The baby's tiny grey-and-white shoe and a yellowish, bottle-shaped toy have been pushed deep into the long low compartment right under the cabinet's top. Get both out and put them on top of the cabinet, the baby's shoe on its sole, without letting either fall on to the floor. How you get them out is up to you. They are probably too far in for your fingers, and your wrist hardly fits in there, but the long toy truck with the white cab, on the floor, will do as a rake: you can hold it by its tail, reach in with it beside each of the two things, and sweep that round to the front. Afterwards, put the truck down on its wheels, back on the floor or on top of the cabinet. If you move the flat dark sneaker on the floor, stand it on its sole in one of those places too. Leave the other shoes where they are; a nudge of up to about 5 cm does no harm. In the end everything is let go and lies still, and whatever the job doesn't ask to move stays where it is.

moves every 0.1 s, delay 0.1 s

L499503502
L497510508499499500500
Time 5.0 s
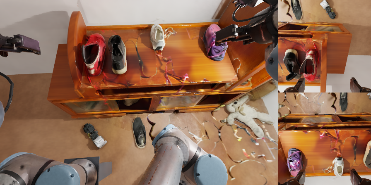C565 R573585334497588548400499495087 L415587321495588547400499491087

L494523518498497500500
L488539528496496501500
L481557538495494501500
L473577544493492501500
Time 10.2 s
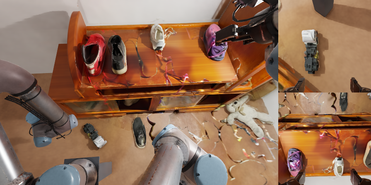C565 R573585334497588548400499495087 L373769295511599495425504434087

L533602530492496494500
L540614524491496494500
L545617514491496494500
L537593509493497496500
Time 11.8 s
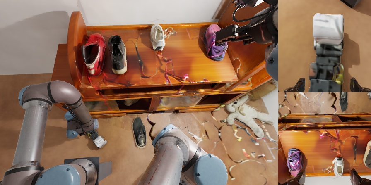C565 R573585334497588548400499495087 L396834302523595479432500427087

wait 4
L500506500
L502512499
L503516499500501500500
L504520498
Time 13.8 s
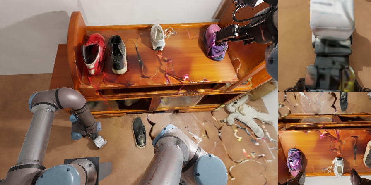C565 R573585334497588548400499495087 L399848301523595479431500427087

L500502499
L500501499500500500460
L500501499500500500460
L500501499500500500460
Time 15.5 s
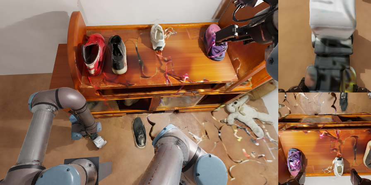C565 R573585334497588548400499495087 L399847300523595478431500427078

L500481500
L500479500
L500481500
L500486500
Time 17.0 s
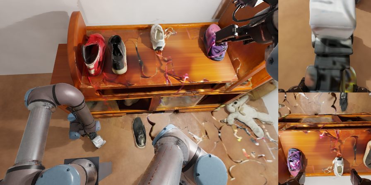C565 R573585334497588548400499495087 L399839300522595478430500428078

L512424493499522501490
L515403487499528500490
L517386479498532500490
L518372470498536500490
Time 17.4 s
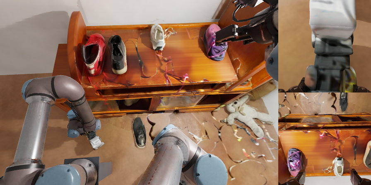C565 R573585334497588548400499495087 L401826300519595475421500438078

L514399473498529500490
L513393465498530500490
L511390457498531499490
L509381448497533499490
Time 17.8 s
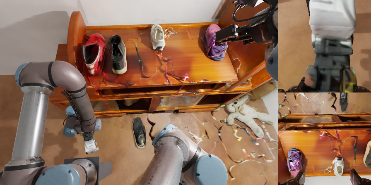C565 R573585334497588548400499495087 L405799294512595470408499461078

L507405457498527499490
L504406452497527499490
L502411450497526499490
L500414449497525499490
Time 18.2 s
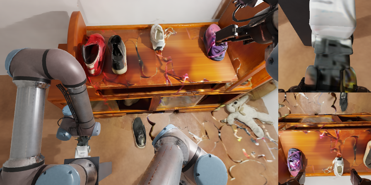C565 R573585334497588548400499495087 L407773283504594466401499485078

L499424452497522499490
L498441461498517499490
L498461473498512500490
L499477484499507500490
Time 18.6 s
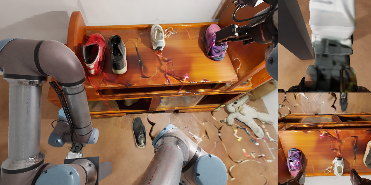C565 R573585334497588548400499495087 L408754272498593463400500505078

L499488491499504500490
L500494496
L500497498
hold
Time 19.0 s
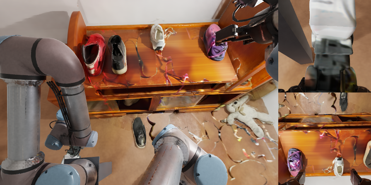C565 R573585334497588548400499495087 L407748268496593463401500510078

hold
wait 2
L501500503501501500490
L505497512501504499490
L512491526503510498490
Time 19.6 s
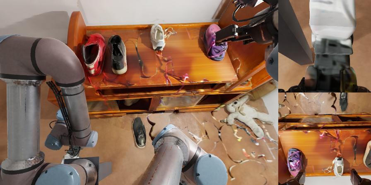C565 R573585334497588548400499495087 L407748268496593463401500511078

L522484542504516496490
L534475559506524494490
L547464572507530492490
L562451581508537491490
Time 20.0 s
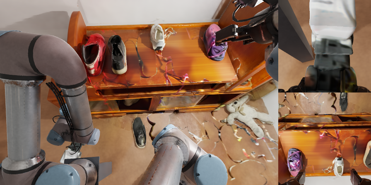C565 R573585334497588548400499495087 L410745274494593465402502520078

L577438584508542489490
L564448565506534492490
L575438561507537491490
L586426554507541490490
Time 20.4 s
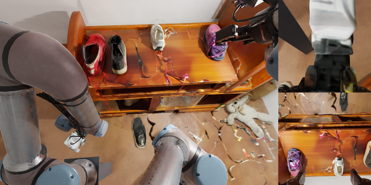C565 R573585334497588548400499495087 L426732295492596474415507552078

L571439540506533492490
L583425535506538490490
L591412525507542489490
L574427517505534491490
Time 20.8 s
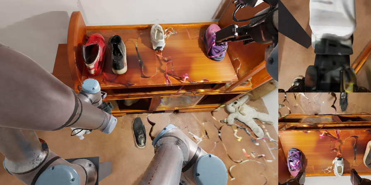C565 R573585334497588548400499495087 L445716306492598481435509576078

L581414507506538490490
L583405495506541490490
L566423493505533492490
L567413482505537491490
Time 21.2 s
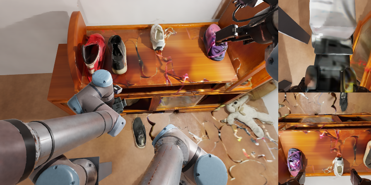C565 R573585334497588548400499495087 L464696309495599488463509593078

L563409472505539490490
L560403462505542490490
L553402455505542489490
L542408452505539490490
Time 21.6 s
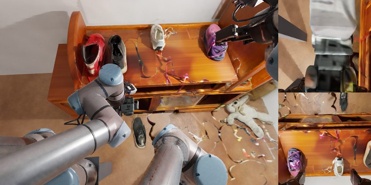C565 R573585334497588548400499495087 L478678305499600493491507599078

L531420454504535491490
L521435460504528493490
L513453470503521495490
L508470481502513496490
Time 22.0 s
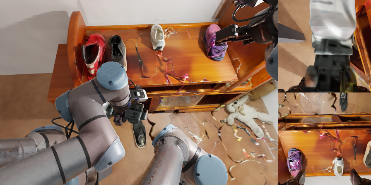C565 R573585334497588548400499495087 L488655293505600497525502597078

L504482489501508498490
L503490495500504498490
L502495498
L502497499
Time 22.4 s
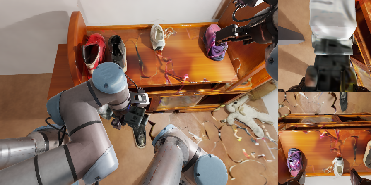C565 R573585334497588548400499495087 L489650290507600497534500594078

L502498500
L501498500
L501499501
hold
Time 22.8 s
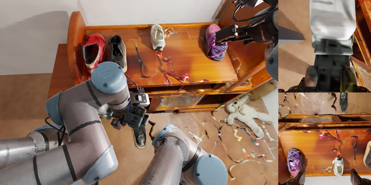C565 R573585334497588548400499495087 L489649289508600497534500594078

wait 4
L502500503501500501490
L509497512502501502490
L520493527504503504490
L534490545505505505490
L547490565507508507490
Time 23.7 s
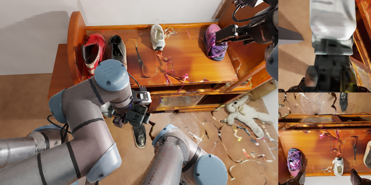C565 R573585334497588548400499495087 L491649291507600498534500594078

L559494583508509509490
L569502600509511512490
L575514613510512513490
L558515591507510511490
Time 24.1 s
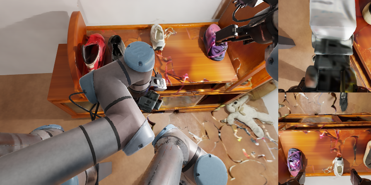C565 R573585334497588548400499495087 L504647310500600504541496591078

L558527597507510512490
L556539601507511512490
L557552610507512514490
L544544587505510511490
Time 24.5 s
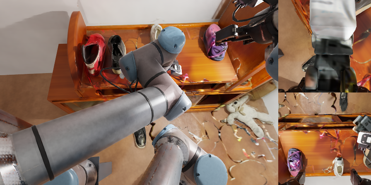C565 R573585334497588548400499495087 L519652335490599511550495587078

L540552587505510511490
L534557582504509511490
L530560579504509511490
L524558571503508510490
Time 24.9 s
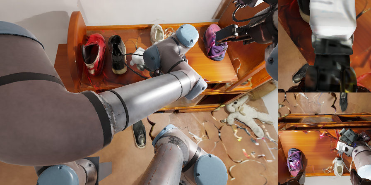C565 R573585334497588548400499495087 L529664357482597516557497582078

L517547554502506508490
L511533536502504506490
L506520521501502504490
L503510511
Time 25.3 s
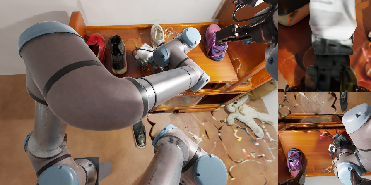C565 R573585334497588548400499495087 L534676371476595519562500579078

L501505505
L500502502
hold
hold
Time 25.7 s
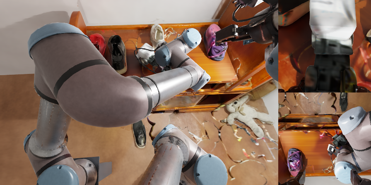C565 R573585334497588548400499495087 L535678373475595520562500578078

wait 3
L500502500
L500505500
L500507500
L501508500500500499490
L500509499
L500509499
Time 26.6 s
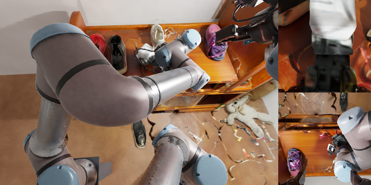C565 R573585334497588548400499495087 L535679373475595520562500578078

L500508499
L500507499
L500506499
L500506499
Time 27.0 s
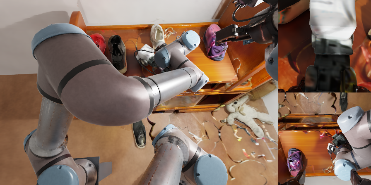C565 R573585334497588548400499495087 L535681373475595520562500578078

L500505499
L500505499
L500505499499500499490
L500505499
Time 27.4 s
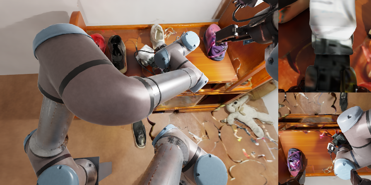C565 R573585334497588548400499495087 L535682373475595520562500578078

L500505499
L500505500
L500505500
L500505500
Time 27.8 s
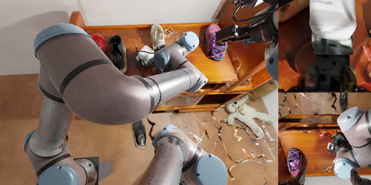C565 R573585334497588548400499495087 L535683373476595519562500578078

L500505499
L500505499
L499505499
L499504499
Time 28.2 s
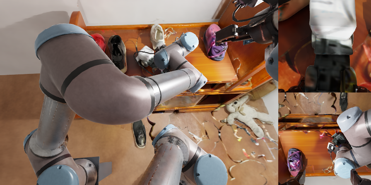C565 R573585334497588548400499495087 L535684373476595519562500578078

L500503499
L500502499
hold
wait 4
L500500500500500500514
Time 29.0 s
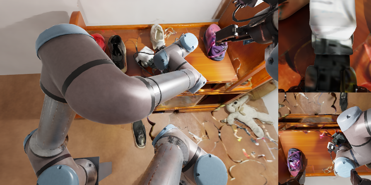C565 R573585334497588548400499495087 L535684373476595519562500578078

L500500500500500500509
L500500500500500500509
L500500500500500500509
L500500500500500500509
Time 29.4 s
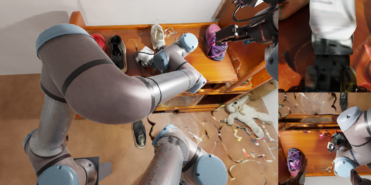C565 R573585334497588548400499495087 L535684373476595519562500578083

hold
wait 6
L501494500
L501488499
L502483498
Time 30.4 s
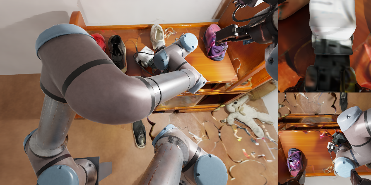C565 R573585334497588548400499495087 L535684373476595519562500578087

L504477498
L505474498
L505474498
L505474498
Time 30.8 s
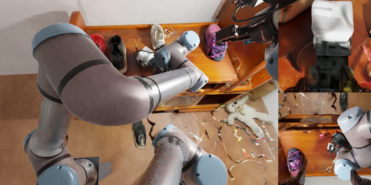C565 R573585334497588548400499495087 L535681372476595519562501578087

L505473498
L505474498
L505473498
L505473497
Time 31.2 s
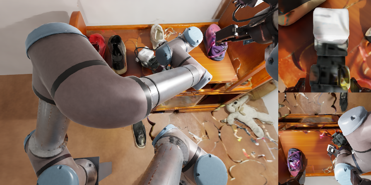C565 R573585334497588548400499495087 L536675372476595519562501578087

L505473497
L504479498
L504485499
L503490499
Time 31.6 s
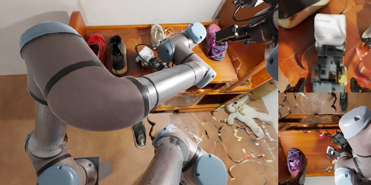C565 R573585334497588548400499495087 L536670371476595519562501578087

L502493500
L502495500
L502496500
L502496500
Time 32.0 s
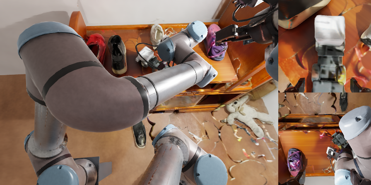C565 R573585334497588548400499495087 L537669371476595519562500578087

L501497500
hold
hold
hold
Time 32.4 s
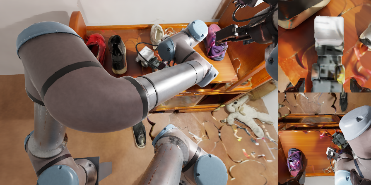C565 R573585334497588548400499495087 L537668371476595519562500578087

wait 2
L492496502500499500500
L469482506499495499500
L433461511498489498500
L388438513497481496500
L400445510497483496500
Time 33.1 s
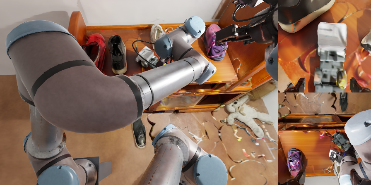C565 R573585334497588548400499495087 L534665372476595518561500579087

L368430503497478494500
L398448499498483496500
L365433486497477494500
L395449486498482496500
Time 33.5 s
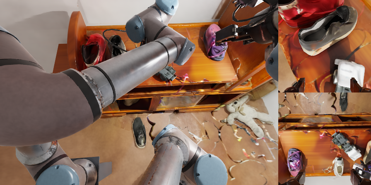C565 R573585334497588548400499495087 L503648374478597512546499589087

L361435468497475494500
L392451472498481495500
L362440450498474493500
L394455457499480494500
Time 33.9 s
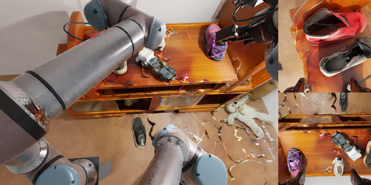C565 R573585334497588548400499495087 L474634368481598506529499596087

L370448433498474493500
L402462444499480494500
L385457420499475493500
L415469436499481495500
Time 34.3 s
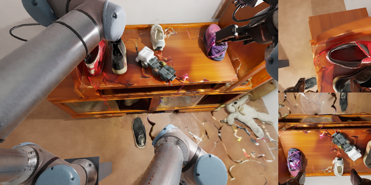C565 R573585334497588548400499495087 L446621355486599502511499599087

L405467415499477494500
L405469400500475493500
L425476417500479494500
L431479411500479494500
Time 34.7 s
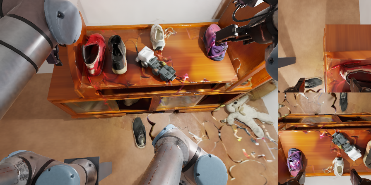C565 R573585334497588548400499495087 L427614339490599500495499600087

L445485419500481494500
L458489432500484496500
L472494452500489497500
L483497470500493498500
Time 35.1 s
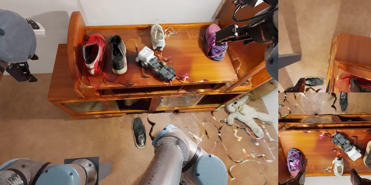C565 R573585334497588548400499495087 L410608317495600499477500597087

L491499484500496499500
L496501492
L498501496
L499501498
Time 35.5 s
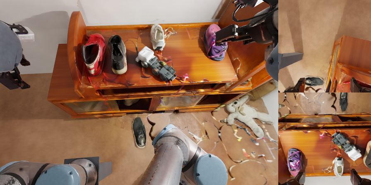C565 R573585334497588548400499495087 L407607311497600499472500596087

L499501499
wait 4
R501504505500498501500
R502517518501494503500
R504536537503487506500
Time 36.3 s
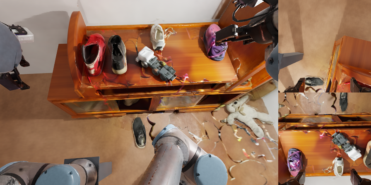C565 R573585334497588548400499495087 L407608311497600499472500596087

R504560557505479509500
R502585574509471512500
R496608583513465515500
R494590565511472513500
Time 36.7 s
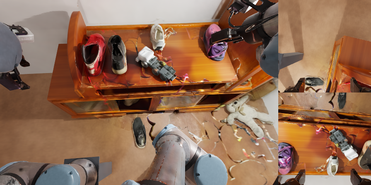C565 R574597346483585549402493479087 L407608311497600499472500596087

R485602562515470515500
R475610555520470516500
R477588541517476513500
R467597535522475515500
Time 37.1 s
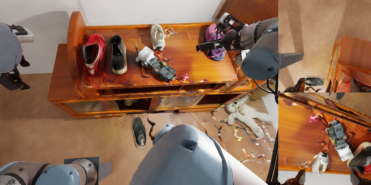C565 R571622363460576551413485454087 L407608311497600499472500596087

R458598525526476516500
R449600516530476517500
R442594505533479517500
R441580495534483516500
